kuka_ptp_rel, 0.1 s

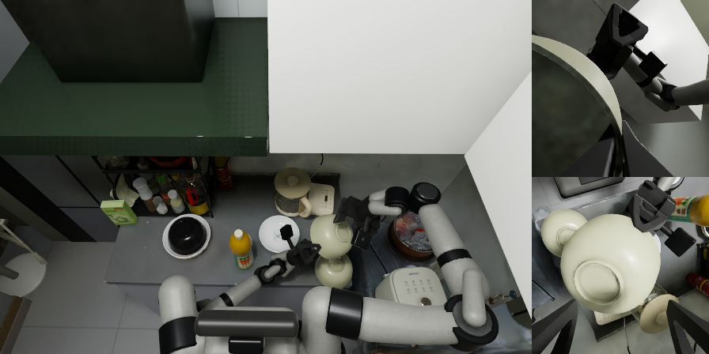R joints -60 95 -45 -111 3 -69 -66, 320 -262 412, 2 36 -93, 27 90 35, 71. L joints 6 11 -51 -93 65 -1 -74, 294 -189 309, -3 -57 82, -67 62 40, 4. Camera -108 -43 1290, 56 2 -83, 1 -100 -2

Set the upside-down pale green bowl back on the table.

R: GRIP(72.1)
L: PTP_REL {A1 0.03, A2 -0.48, A3 0.13, A4 0.48, A5 2.79, A6 2.79, A7 -0.77}
L: GRIP(0.0)
